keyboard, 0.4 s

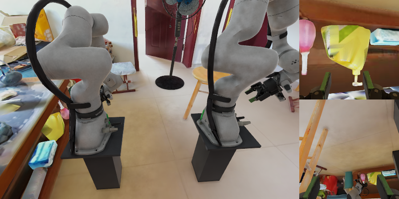R 630 509 765, -62 77 18, -28 1 -96, 91. L -494 670 897, -78 48 -39, 45 1 -89, 55. Camera 847, 0 57 82, 100 0 0

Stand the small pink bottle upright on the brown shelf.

R> x1 L> x1
